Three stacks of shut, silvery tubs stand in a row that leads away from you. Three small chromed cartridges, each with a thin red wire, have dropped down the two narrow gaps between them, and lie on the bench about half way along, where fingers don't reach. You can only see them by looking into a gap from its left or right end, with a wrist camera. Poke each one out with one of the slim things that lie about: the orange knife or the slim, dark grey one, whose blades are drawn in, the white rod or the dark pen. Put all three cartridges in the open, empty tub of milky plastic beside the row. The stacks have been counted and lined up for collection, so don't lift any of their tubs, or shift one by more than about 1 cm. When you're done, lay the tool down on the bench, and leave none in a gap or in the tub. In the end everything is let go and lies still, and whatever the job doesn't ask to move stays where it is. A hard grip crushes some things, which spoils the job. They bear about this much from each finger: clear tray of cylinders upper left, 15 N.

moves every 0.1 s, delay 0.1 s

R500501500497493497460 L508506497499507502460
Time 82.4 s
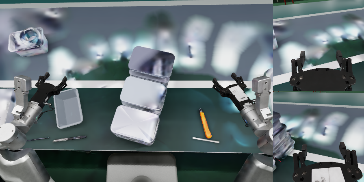C569 R576660327472527592596504528071e572684205 L417660331526528592596500473070e423683207

R500501500493487494460 L516513494498514504460
R503500502492486493468 L517518492497515505471
R502500502492485493487 L517519492496515505490
R502501502492485492495 L517519492496516505500
R502501502492485492500 L517518493497516505500
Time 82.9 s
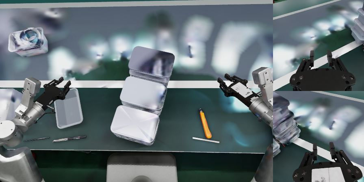C569 R576661327455541579587500550027e590675210 L425666327546533583587505450029e414680205

R502501501492485493500 L517518493497516504500
R503501501493485493500e544457513 L518518492497516504500
R503502500493485492500e542452511 L517516493497516505500e470483503
R506506498491485491500 L518516493497516505500e467479505
R504506495491485492500 L516518493497515506500
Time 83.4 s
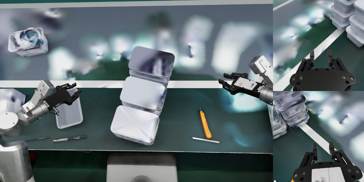C569 R576662327441557557569498573026e611656217 L435674323565541564567508427029e402673207

R504506494492486493500 L517517492497516505500
R504509491492485493500e516463513 L517516493497516505500e475479515
R504510489492485493500e518454510 L517516494497516505500e474476517
R507513484494487493500 L516518492497516506500
R507515481495488494500 L517516492497516505500
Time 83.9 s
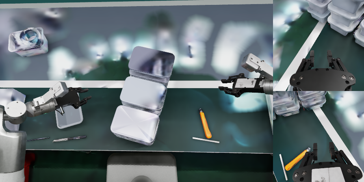C569 R576666321436571530545503589026e620637223 L444683319576550541542509410029e390664214

R505518478498491500500 L517515494497516505500e488483524
R506519477501495504500 L517515495498516505500e488481526
R506525472501497505500e508477474 L514516494498515505500
R504525469501496505500e507473476 L515514493497514504500
R505520477499497502500 L511508497498509503500e497490518
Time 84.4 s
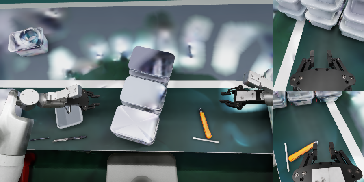C569 R578675310430567522533503594026e624625216 L453691314580558515514507401029e387658226

R503519477500498502500 L511507498499509503500e496487518
R502520474502497504500 L509511496499511504500
R504523472499497502500 L510510496499510503500
R503522472499497503500 L511508497499509503500
R502522471501497504500 L511509496498510503500e497481523
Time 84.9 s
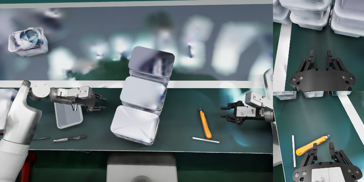C569 R579684298425563520527502596026e625616210 L459696312578562500496505400029e387655235

R504526468500497503500 L511510496498511503500e498479525
R502516479 L504507499499506503500
R502515481500499502500 L505506499499506503500
R502518476502498504500 L509508497499509503500
R504523470500498504500 L512508496499510503500
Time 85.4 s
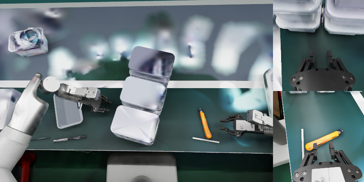C569 R580693286420558518523500597026e625611209 L463700310574566486480502402029e387648244

R504516481 L507505498499506502500
R503513485499499501500 L502502500
R502511485500498502500 Le497487506
R502512485 Le495484506
R501510488500499502500 L497501501
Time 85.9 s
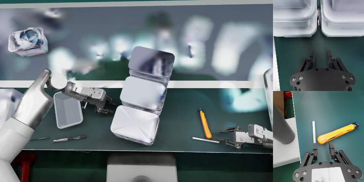C569 R581700277418554516520501598026e625611209 L467702309572566480473500404029e389643250

R501508491 L498500501
R501507492
R501505493500499501500 Le497486505
R501505493 Le496484506
R500505494 L497500501
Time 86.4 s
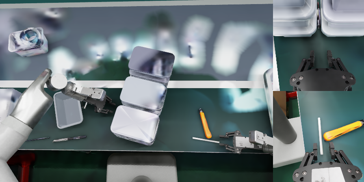C569 R582703273416552515518500598026e625612209 L466702309572567479473500404029e388640251

R500505494
R500504495500500501500
R501502497 Le498489504
R501501499 Le498490504
R500501499
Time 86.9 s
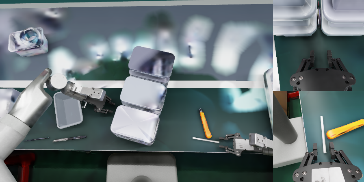C569 R582704271416552515518500598026e625613209 L466702309572567480473500404029e387637252

hold
hold
hold
hold
hold
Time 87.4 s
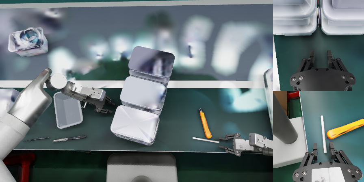C569 R582704271416551515518500598026e625613209 L466702309571567480473500404029e387636253

hold
hold
R499502501500500500491
R499505502500499500491
R499505502500499500494
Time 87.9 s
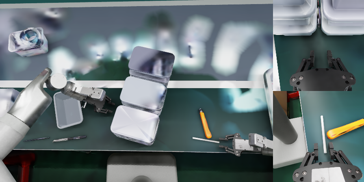C569 R582705271415551515518501598021e625613209 L466702309572567480473500404029e387636253

R499504503
R500504503
R500503503
R499504503
R499505503
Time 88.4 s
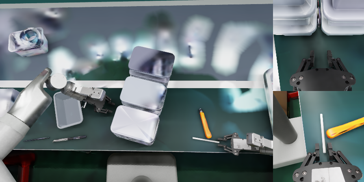C569 R581708272415551515517501598018e625617209 L466702309572567480473500404029e387636253

R499504503
R500502502
R500501501
R501502501
R501502501
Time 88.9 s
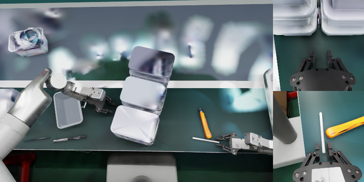C569 R581710272415551515517501598018e625619209 L466702309572567480473500404029e387636253

R500502501
hold
R500501501
R501502501
R500502501
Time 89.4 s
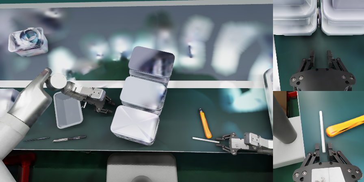C569 R581711272415551515517501598018e625620210 L466702309572567480473500404029e387636253

R500502501
R500502500
R500503500
R500500500
hold
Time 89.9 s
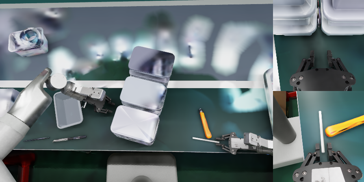C569 R581711273415551515517500598017e625621210 L466702309572567480473500404029e387636253

hold
hold
R500501500500500500483
R500501500500500500483
R500501500500500500492
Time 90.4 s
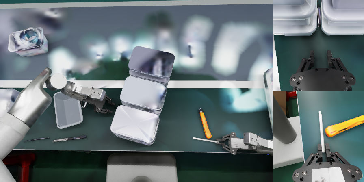C569 R581711273415551515517500598007e625620210 L466702309572567480473500404029e387636253

R500501500500500500495
R497488501500500500495
R493475501500500500495
R480479504
R469489507
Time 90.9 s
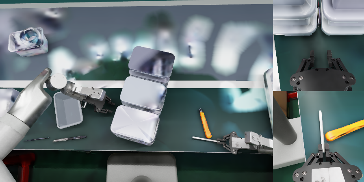C569 R579706273416551515518501598006e625616209 L466702309572567480473500404029e387636253

R474493505
R475495508501501501495
R470499512
R468499511501501501495
R468499513501502501495
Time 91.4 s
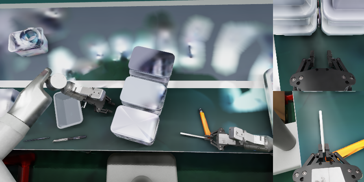C569 R565705277416552516520501598006e625616209 L466702309572567480473500404029e387636253

R466500513501502501495
R471498511
R471498511501502502495
R471500513501503501495
R471499510
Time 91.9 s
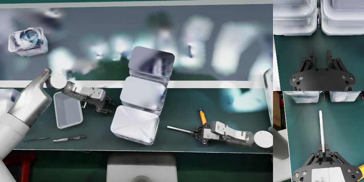C569 R551707283417552521524500597006e625623210 L466702309572567480473500404029e387636253

R483497507
R486497506501501501494
R486499507
R485498506
R488498506501501501495
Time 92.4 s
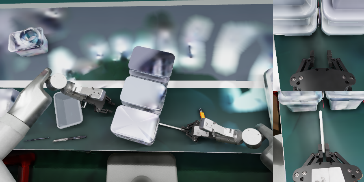C569 R542707286417551522526500597006e624628212 L466702309572567480473500404029e387636253

R490498505
R491499503
R492498503
R493498503
R493498504500501500495
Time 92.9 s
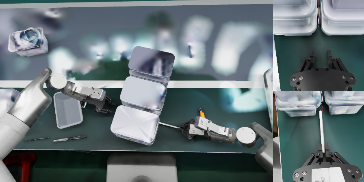C569 R538707288417551523527500596006e623631213 L466702309572567480473500404029e387636253

R493498503
R495498502
R498498501
R499498501
hold
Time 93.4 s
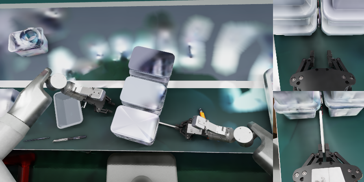C569 R536707289417551523527500596006e622633213 L466702309572567480473500404029e387636253

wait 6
R489507507
R478514513
R474510511
R477504507
R478501506
R476500505
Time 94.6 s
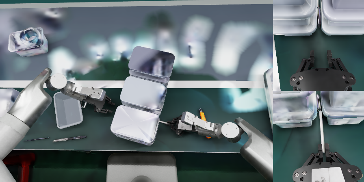C569 R527711294418551524528500596006e619642217 L466702309572567480473500404029e387636253

R476499505
R478500504
R485500502
R488500501
R489501502
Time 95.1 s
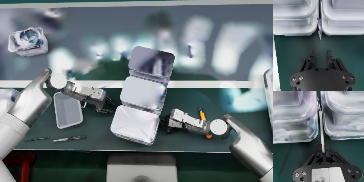C569 R517710296417551524528500596006e616648220 L466702309572567480473500404029e387636253

R489501501
R491501501
R492501501
R495501500
R496502500
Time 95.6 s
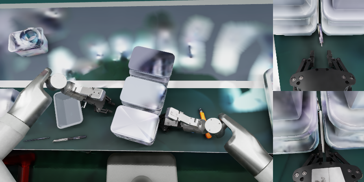C569 R513710298417551524528500596006e614651222 L466702309572567480473500404029e387636253

R494502500
R493502501
R496502500
R499502499
hold
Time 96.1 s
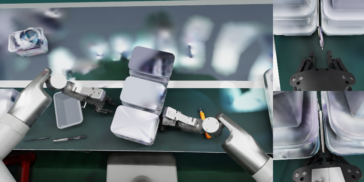C569 R511710298417551524528500596006e613652223 L466702309572567480473500404029e387636252

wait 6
R514499496 L508503496500498500500
R529497492 L516506493500495500500
R536497492 L520508488499495500500
R535496491 L515510489499497500500
R536496490 L511512492
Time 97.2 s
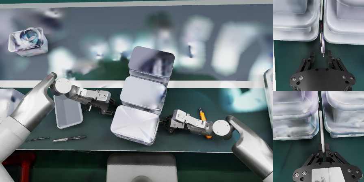C569 R521709295417550524527500596006e617645219 L472704307573567485479500402029e386637251

R535496490 L508514494500499500500
R535495491 L506511496e501499502
R536494492 L503507496e501497503
R536494492 L501504499
R537494496 L501504501
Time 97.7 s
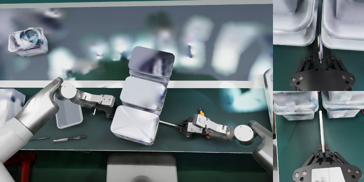C569 R538706290417550523527500596006e623632213 L475709305573567486480500402029e386637251

R537493500 L501505500
R528494502 L501504499
R520497516 L501503499499500500472
R516498529 L500502499499500500472
R513496532 L500502499500500500485
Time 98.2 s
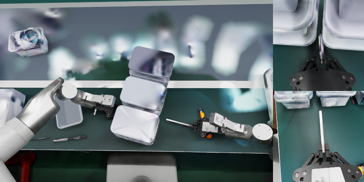C569 R552704292417551522527501596006e624627212 L475709305573567486481501402013e387638251

R510496533 L500502499500500500493
R510498536e490531513 L500502499500500501493
R510497539e488531517 L500501498499500501493
R503498539
R497500539 Le500494503
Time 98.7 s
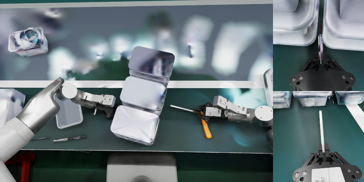C569 R557704308417552523527501596006e619641219 L475710306573567486481500402009e387638251

R482503528 L491494500e496490500
R471507518 L481486503
R478506507 L485486506
R492501502 L481489508
R500499501 L471491508
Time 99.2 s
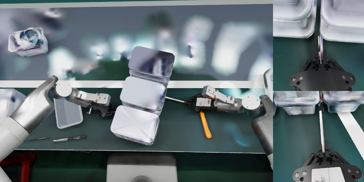C569 R549707318417551523527500596006e614649227 L469706305572567484480499402009e385634250

L476493510
L476493510
L470492509
L477494509
L484492507501491500493
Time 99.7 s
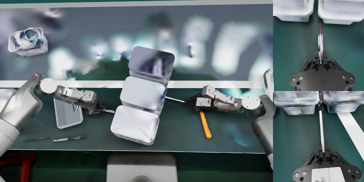C569 R549707318417551524527500596006e614649227 L455704308572567484480499402009e382632247

L484489504500485501493
L482487501499483502493e482482474
L487486499499482502493e484482473
L488485500500482502493
L489485499500482501493
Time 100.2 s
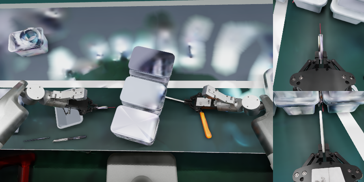C569 R549707318417551524528500596006e614649227 L448700309571570504508497400009e375626237

L489486499499482502493
L489487498498482502493
L490487499499482501493
L489489498500482502493
Re502495502 L488490497499482502493
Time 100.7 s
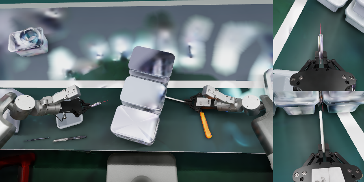C569 R549707318417551524528500596006e614649227 L441694309563573526541497409009e371619223

Re502495502 L489490497499483502493
L488491497499483502493
L489492496498482502493
L488493497497482502493
L488493497497483502493
